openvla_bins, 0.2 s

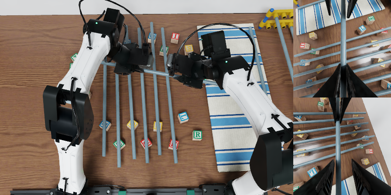R 106 -83 840, -54 -2 84, 19 -98 10, 40. L -18 -97 861, 59 34 74, -21 94 -27, 12. Camera 925, 0 -35 -94

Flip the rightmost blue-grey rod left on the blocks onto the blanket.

128 128 128 129 128 128 103 128 128 128 128 128 128 0
